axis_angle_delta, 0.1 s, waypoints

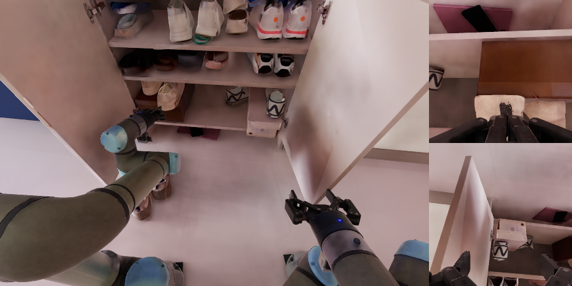R 149 -198 246, 85 -12 -51, 10 99 -6, 88. L 616 280 172, 89 -26 -38, 27 96 0, 1. Camera -66 53 746, 63 -1 -78, -6 -100 -3

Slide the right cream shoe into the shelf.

left position: 5.3 -1.0 0.1; rotation: -0.27 -0.96 0.10 1.2; gripper: 0.0
